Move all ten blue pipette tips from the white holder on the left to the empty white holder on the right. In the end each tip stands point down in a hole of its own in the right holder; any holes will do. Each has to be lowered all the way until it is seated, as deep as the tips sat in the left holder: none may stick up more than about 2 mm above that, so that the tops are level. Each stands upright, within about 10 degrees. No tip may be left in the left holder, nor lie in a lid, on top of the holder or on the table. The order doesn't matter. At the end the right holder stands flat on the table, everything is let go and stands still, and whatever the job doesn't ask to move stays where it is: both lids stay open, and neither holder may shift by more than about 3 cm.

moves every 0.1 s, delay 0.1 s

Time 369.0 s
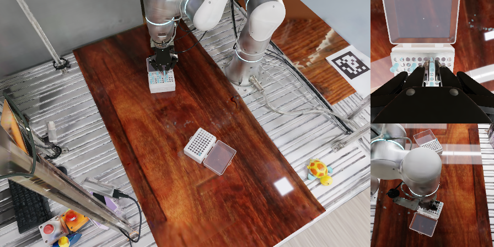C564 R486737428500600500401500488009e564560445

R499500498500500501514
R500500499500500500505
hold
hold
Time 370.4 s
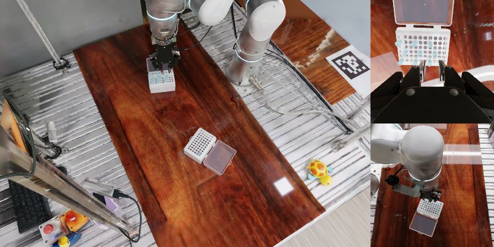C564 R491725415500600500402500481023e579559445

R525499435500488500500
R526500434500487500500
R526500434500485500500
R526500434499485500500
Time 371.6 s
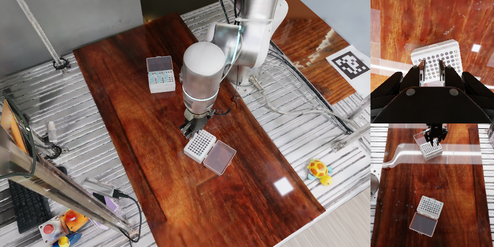C564 R518725341500600501424500435023e555562432

R514514461500492500500
R506515480500496500500
R503513490
R499507497
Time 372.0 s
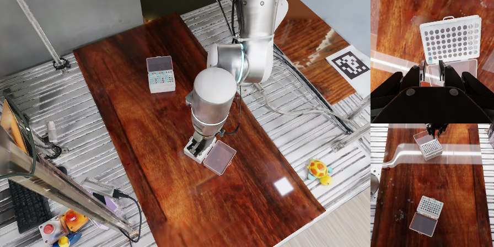C564 R522730330500600500429500429023e547565424

R500503499
hold
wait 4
R501504501
R501508503
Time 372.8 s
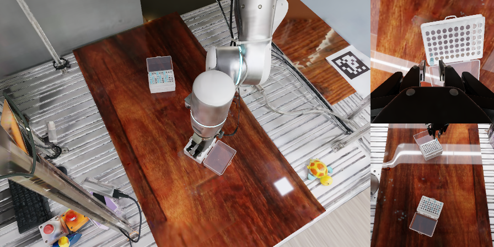C564 R521730329500600499429499429023e545566422

R502512505
R501514505
R501513503
R500511503
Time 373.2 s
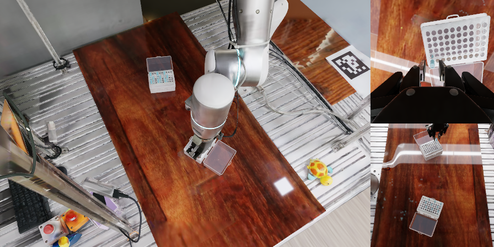C564 R522735329500600499429499429023e544567420

R501507502
R501505502
R501502501500500500478
R500500501500500500478
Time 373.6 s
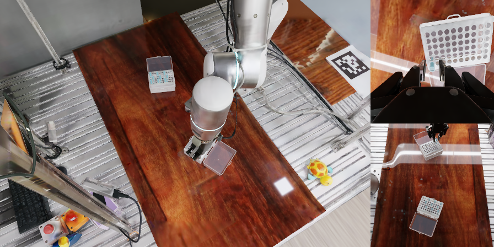C564 R522736330500600500429500429022e543568419

R500500501500500500478
R500500501500500500492
R500500501500500500492
R500500501500500500492
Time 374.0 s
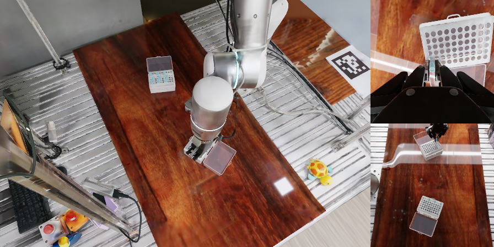C564 R522737329500600500429500429009e543568419

R499497500
R499495499
R499491497
R499488497
R498483497499500501492
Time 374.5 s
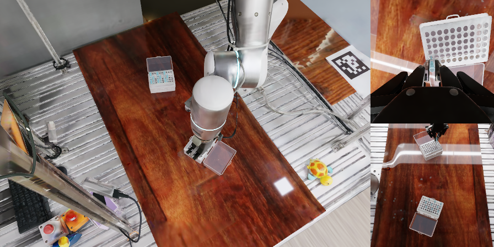C564 R522734330500600500429500429009e544567421

R498480497
R499476496
R499473496
R498470495
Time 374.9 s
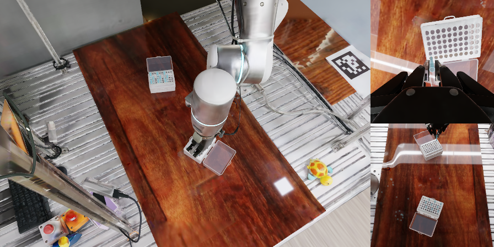C564 R522726330500600500429500429009e549564425

R497468496
R494470510499502501492
R490472524499503501492
R485484545500506501492
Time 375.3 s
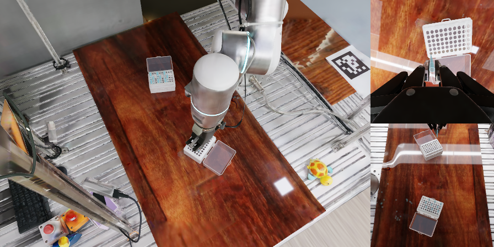C564 R520715334499600499428499430009e558561433

R482494559501508501492
R481500568501510501492
R481501569501512501492
R480501569501513500492
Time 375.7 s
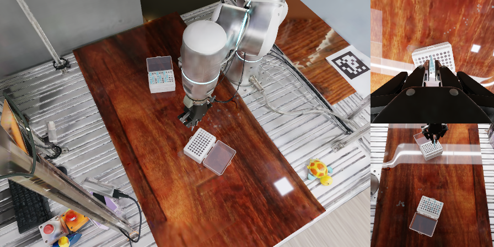C564 R513713357499600499420499440009e574559443

R481501569501513500492
R480501569501515500492
R481501569501515500492
R481501568500515500492
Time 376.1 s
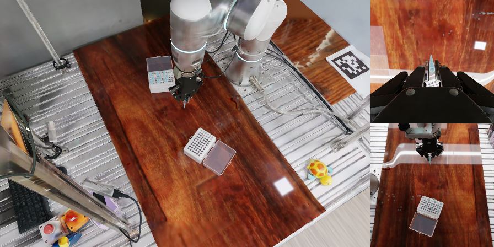C564 R505713386499600500409499458009e590560448

R482501568500515500492
R483502569500515500492
R484502568500515499492
R486505566500513499492
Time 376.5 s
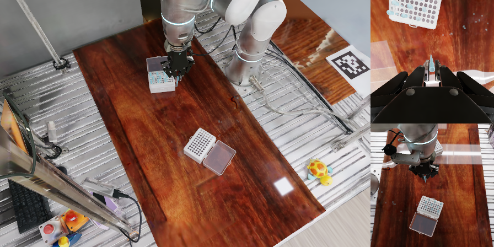C564 R500714409499600500404499473009e597560448

R487508564500512499492
R491518548501510499492
R495526532501509499492
R501524515500504498492
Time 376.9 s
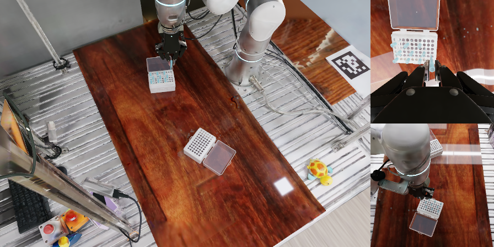C564 R494719428498600500401499486009e595560446

R502517507500502499492
R499508502
R502504502
R502502501
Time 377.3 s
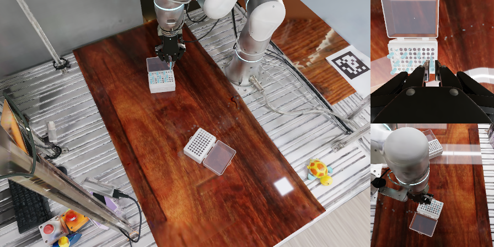C564 R494723429499600500401499488009e589559446

hold
hold
R503502501
R505503501
R505505501
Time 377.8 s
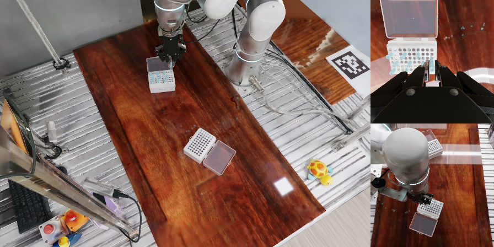C564 R495723429499600500401499488009e589559446

R503506500500500499492
R503507500
R502508501
R502511501
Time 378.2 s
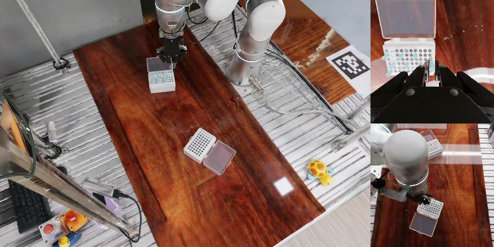C564 R495726429499600500401499488009e586559446

R503515501
R503517501
R504518501
R503517501
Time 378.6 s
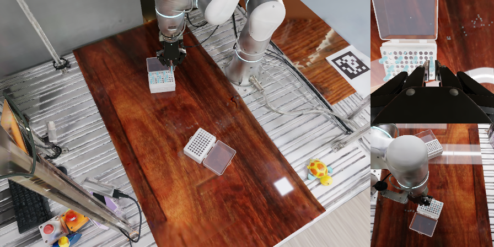C564 R495731429499600500401499488009e580559446

R503516501
R501513501
R501510500
R501506500
